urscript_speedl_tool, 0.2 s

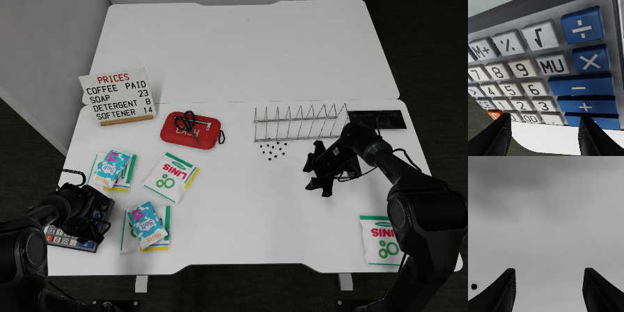R 206 785 352, -31 95 -2, 0 -2 -100, 51. L -457 810 205, -42 90 -9, 81 33 -48, 52. Camera 861, -2 88 48, 100 2 0

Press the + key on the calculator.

speedl(in_tool([-0.004, -0.002, -0.002, 0.01, 0.00, -0.02]), a=5) # right
rq_move(122) # right
speedl(in_tool([0.014, 0.025, 0.055, 0.00, 0.00, 0.00]), a=5) # left
rq_move(123) # left
